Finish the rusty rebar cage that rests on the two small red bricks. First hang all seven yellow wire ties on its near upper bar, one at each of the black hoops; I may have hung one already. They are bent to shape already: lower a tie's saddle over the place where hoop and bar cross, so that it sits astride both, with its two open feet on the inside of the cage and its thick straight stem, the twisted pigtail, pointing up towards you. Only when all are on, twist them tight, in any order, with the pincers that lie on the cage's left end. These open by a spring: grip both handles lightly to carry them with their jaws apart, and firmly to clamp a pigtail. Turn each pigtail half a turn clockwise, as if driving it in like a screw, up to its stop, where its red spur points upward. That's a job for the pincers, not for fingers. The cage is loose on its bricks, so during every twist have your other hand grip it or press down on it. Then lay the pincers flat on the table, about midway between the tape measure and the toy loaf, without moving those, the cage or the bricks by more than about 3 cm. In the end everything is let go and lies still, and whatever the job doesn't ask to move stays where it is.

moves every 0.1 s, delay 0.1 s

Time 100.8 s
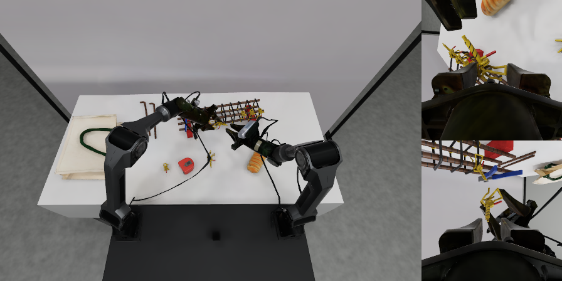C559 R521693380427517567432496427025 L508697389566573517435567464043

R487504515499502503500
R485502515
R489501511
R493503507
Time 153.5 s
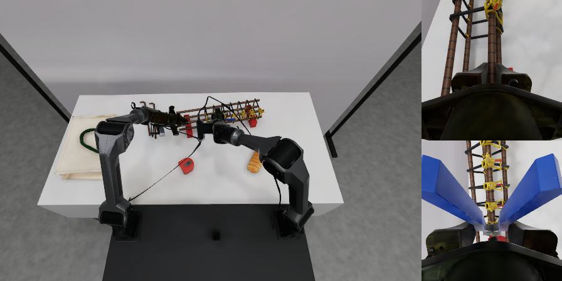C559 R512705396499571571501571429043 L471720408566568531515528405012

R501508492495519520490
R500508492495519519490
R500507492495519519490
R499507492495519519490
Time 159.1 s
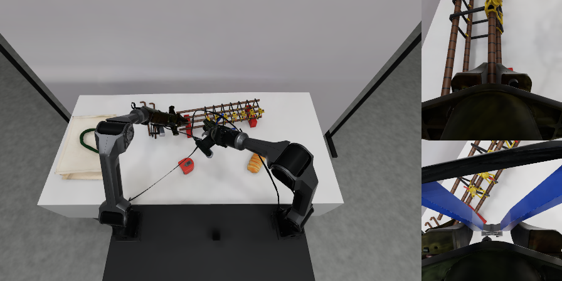C559 R506703383487580558579544457052 L471720408566568531515528405012

R511491508511466469500
R520484515514487483500
R527479521516503496500
R531474525517508502500
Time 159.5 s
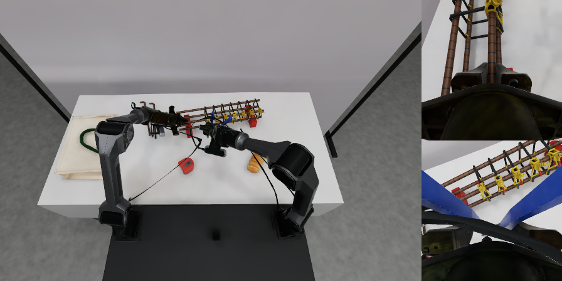C559 R509699387491575565596524486052 L471720408566568531515528405012

R532472526518509505500
R532471526518508506500
R522482520512506505500
R512492514507503503500
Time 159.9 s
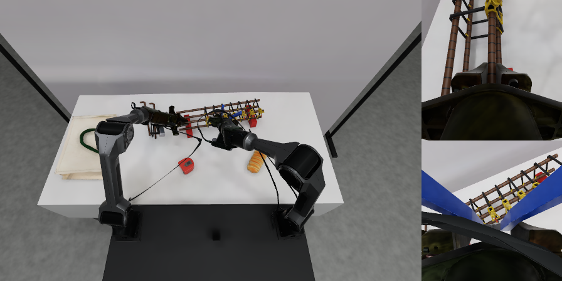C559 R518692395493562578593533483052 L471720408566568531515528405012

R505500509503501501500
R503504507
R504506506
R504506504
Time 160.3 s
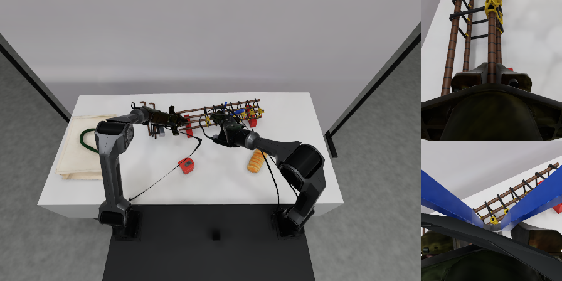C559 R517691397491559580592535484052 L471720408566568531515528405012

R504504503
R505502503
R505502503
R504502503
R503502502
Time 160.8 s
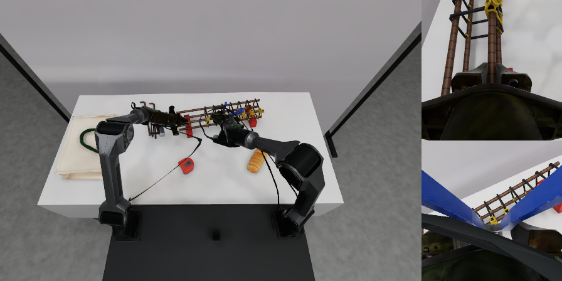C559 R518692397491560580592535484052 L471720408566568531515528405012

R502501501
R502500501
R502499501
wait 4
R501501502
R501501504
R500505507
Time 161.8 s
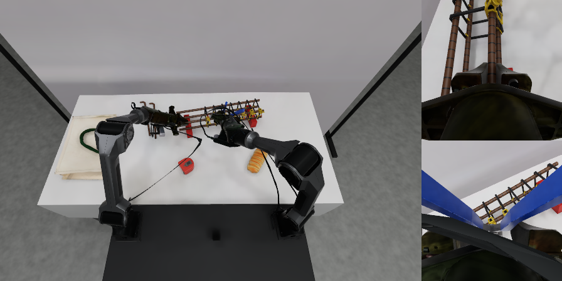C559 R519692398492560580592534483052 L471720408566568531515528405012

R499508510
R498507508
R497506507
R496505506
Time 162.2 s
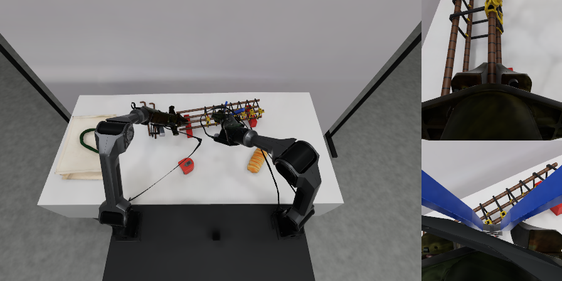C559 R519695401494560580593533483052 L471720408566568531515528405012

R495506506
R496505505
R496505505
R496505506
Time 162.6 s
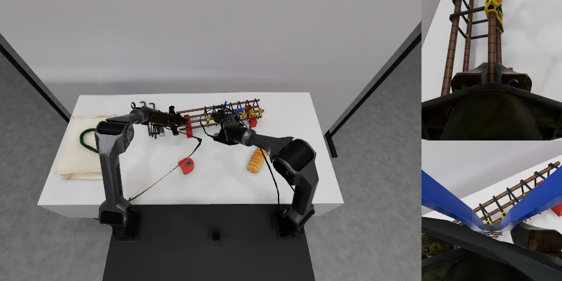C559 R519697402493560580593533483052 L471720408566568531515528405012

R496505505
R496503503
R497501501
R497500501500500501490
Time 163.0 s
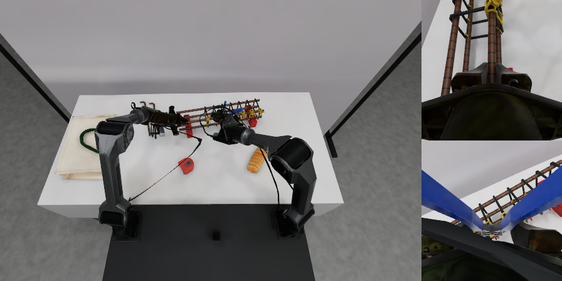C559 R518698404493560580593533483052 L471720408566568531515528405012

R497500500
R497500500500500501460
R498500500500500501460
R498500500500500501460
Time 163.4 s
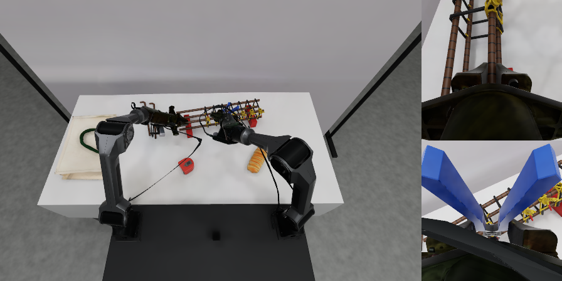C559 R518698404493560580592534482043 L471720408566568531515528405012

R498500499500500500460
R498500499500499500460
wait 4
R502501499499506506490
R504502499498511511490
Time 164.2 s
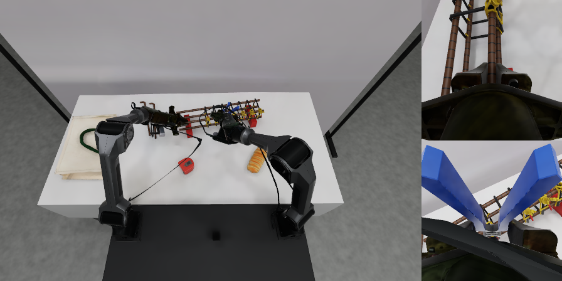C559 R518698404493560580592535482043 L471720408566568531515528405012

R506503498497516516490
R508504498496519518490
R508504497496520519490
R508504497496520519490
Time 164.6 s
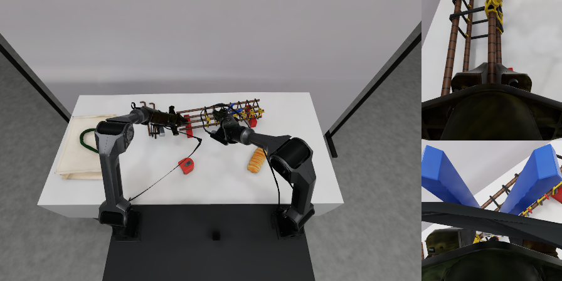C559 R520699403496561579580549466043 L471720408566568531515528405012

R507505497496520519490
R507505497496520519490
R506505496496520519490
R506506496496520519490
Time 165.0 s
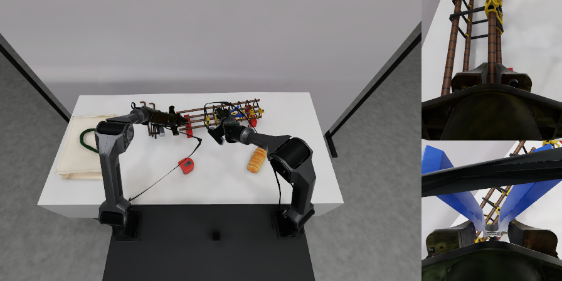C559 R522701402500564577560561449043 L471720408566568531515528405012

R505506495496519519490
R505506495496519519490
R504506495496519519490
R504507494495520519490
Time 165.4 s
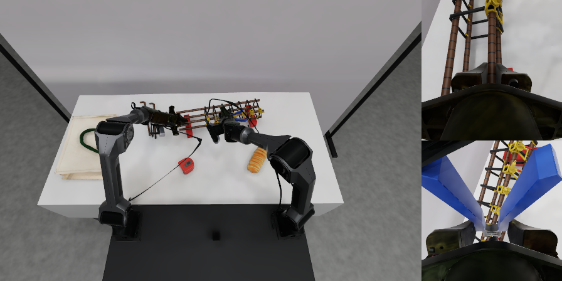C559 R523702400502567574536569437043 L471720408566568531515528405012

R503507494495520519490
R502507494495520519490
R502507494496519519490
R502507493496519519490
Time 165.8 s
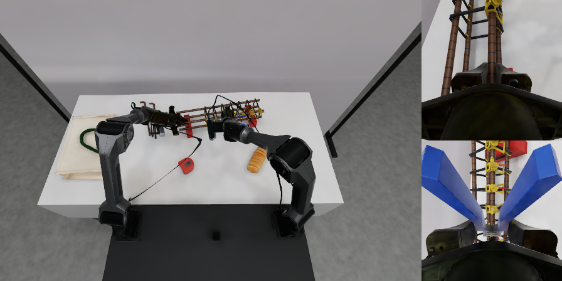C559 R523704398503571571508570429043 L471720408566568531515528405012

R501507493496519519490
R501507493495519519490
R500507493495519520490
R499507493495519520490
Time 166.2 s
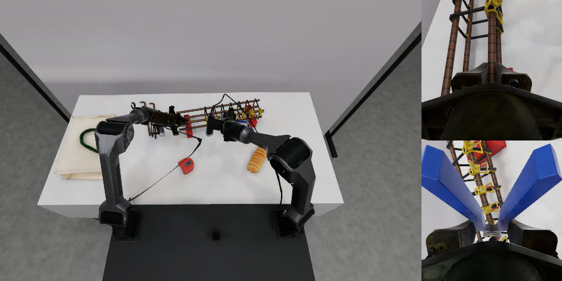C559 R523706396503574567480567428043 L471720408566568531515528405012

R499507493495519520490
R499507493495519520490
R498507493495519520490
R498507493495519520490
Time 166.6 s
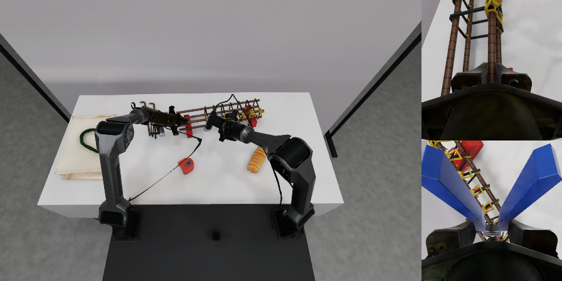C559 R522708394501577564453557432043 L471720408566568531515528405012

R497506494495519519490
R497506494495518519490
R496506494495518519490
R496505494495519520490
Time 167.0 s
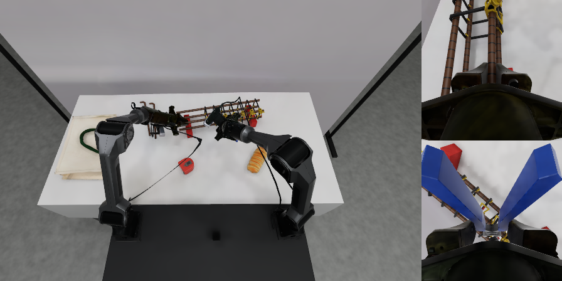C559 R520709393498579561431543442043 L471720408566568531515528405012

R495505494495519520490
R495505494495519520490
R495504494496518520490
R495504495496518520490
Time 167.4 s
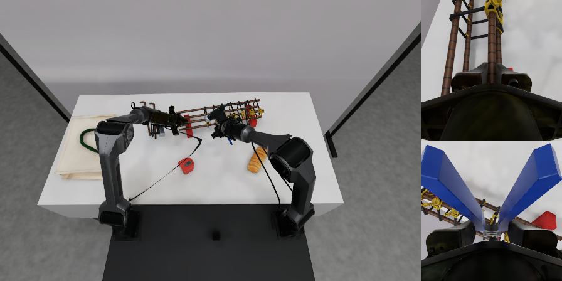C559 R518710392495581559413525457043 L471720408566568531515528405012

R494503495495518520490
R494503495495518520490
R494502496495518520490
R493502496495519520490
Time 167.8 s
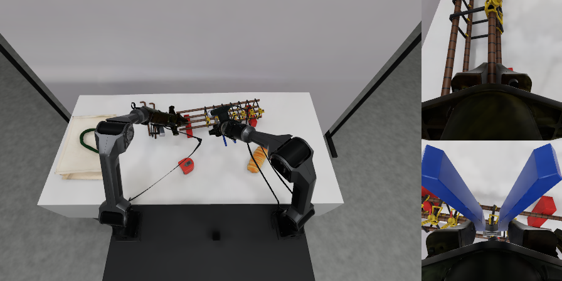C559 R515710391490582557403506475043 L471720408566568531515528405012

R493501496496518520490
R493501496496518520490
R493501497496518520490
R493500497495518520490
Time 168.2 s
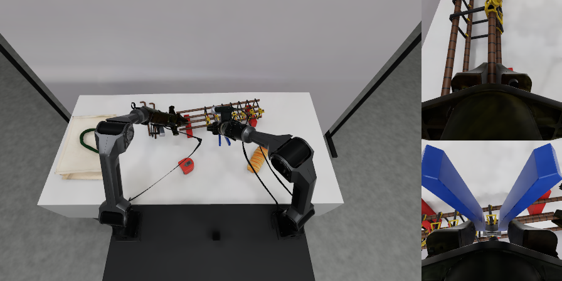C559 R512710390485581557401485495043 L471720408566568531515528405012

R493499498495518520490
R493499499496518520490
R493498499496518521490
R493498499496518521490
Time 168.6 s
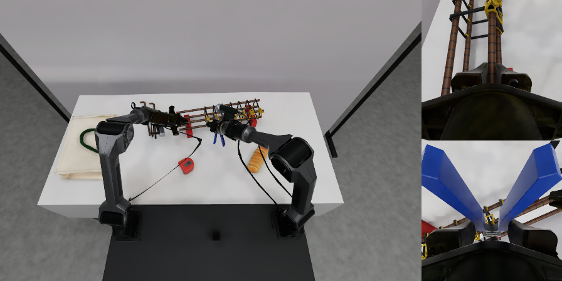C559 R510710391480580557408465517043 L471720408566568531515528405012

R494498499496517520490
R494497500496517519490
R496498499497511513490
R498500499498506507490
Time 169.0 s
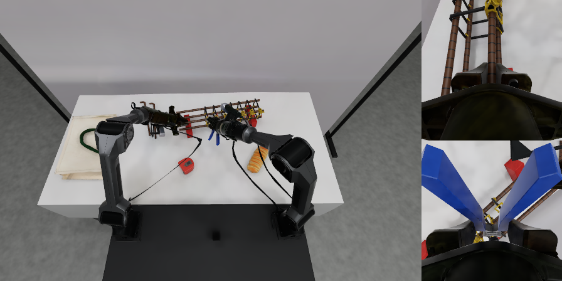C559 R507708391476578558421450535043 L471720408566568531515528405012

R500500498499502503490
R500501498
R500501498
hold
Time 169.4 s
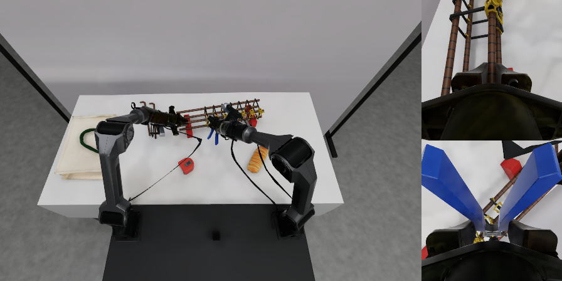C559 R507708391476578558422449536043 L471720408566568531515528405012

R500501498
hold
hold
hold
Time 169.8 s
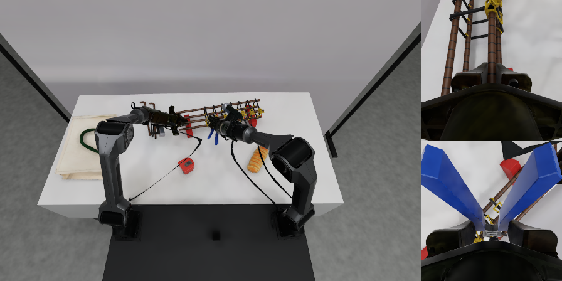C559 R507708391475578558422448536043 L471720408566568531515528405012

hold
hold
R501500499500500500514
R501500500500500500505
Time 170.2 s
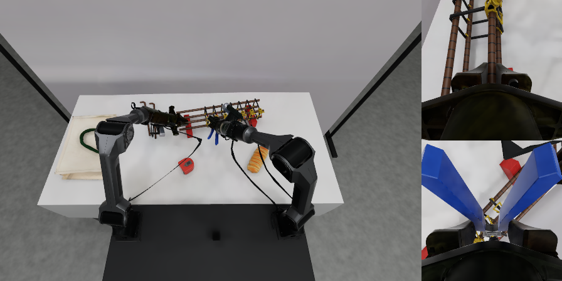C559 R507708391475578558422448536044 L471720408566568531515528405012

hold
R499497502501500500493
R499497502501500500495
R499497502
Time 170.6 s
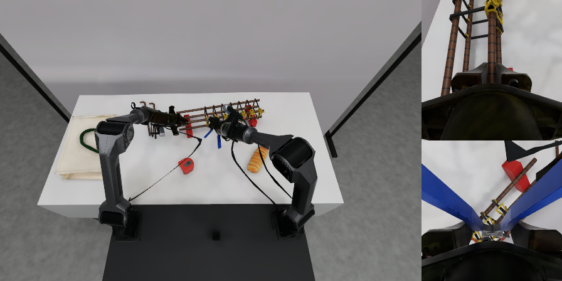C559 R508709390476578557423448538052 L471720408566568531515528405012

R499497502
R500492498501499499506
R502488493
R504481484
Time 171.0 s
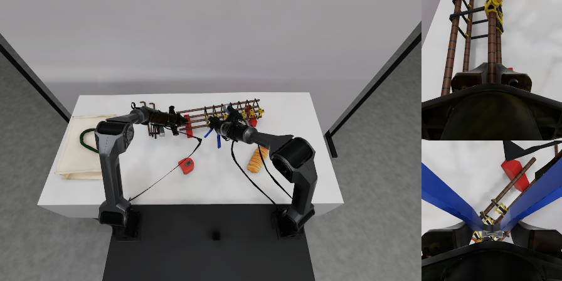C559 R508708390475578558423448537052 L471720408566568531515528405012

R505476476
R505484480505483486500
R504493488511465471500
R503501495515451460500
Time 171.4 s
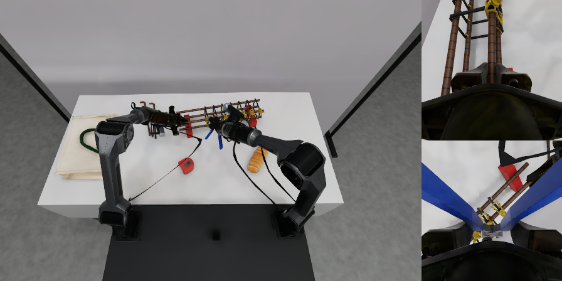C559 R508701385474577559413455520052 L471720408566568531515528405012

R503503497517446456500
R503503497517445456500
R504503498518445456500
R504502499518445456500
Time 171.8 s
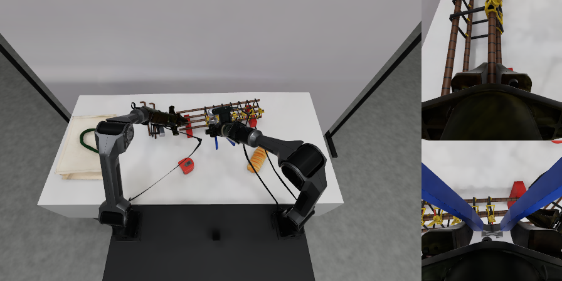C559 R509702384474577558410502457052 L471720408566568531515528405012

R505502499518446456500
R504501500518446456500
R504501500518446456500
R503500500518445456500
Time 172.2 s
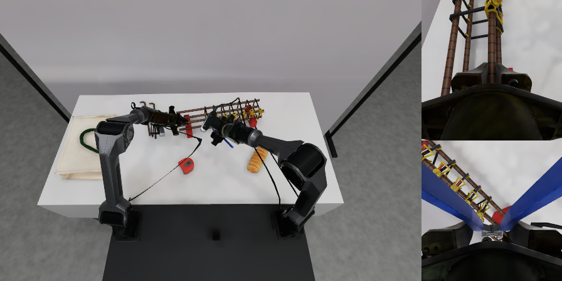C559 R511702384475578557464547420052 L471720408566568531515528405012

R503499501518445457500
R502499501518445457500
R502499502518446457500
R502499502518446457500
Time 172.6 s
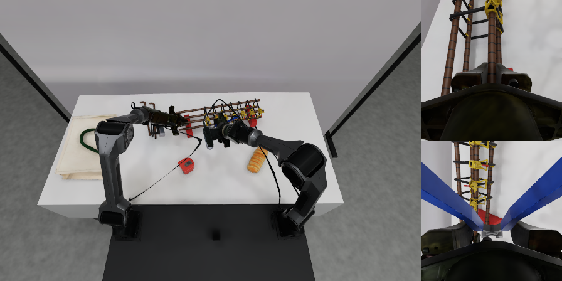C559 R511701385475578557541562433052 L471720408566568531515528405012

R502499502518446457500
R502500501518445456500
R502500501518444456500
R513494508517467467500
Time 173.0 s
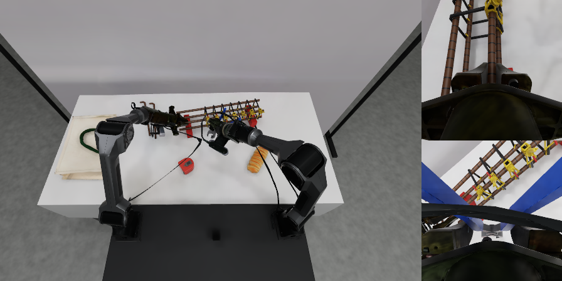C559 R511700386475579557591538487052 L471720408566568531515528405012

R525488516516489480500
R523489514511502492500
R527487516511508497500
R530487516511510499500
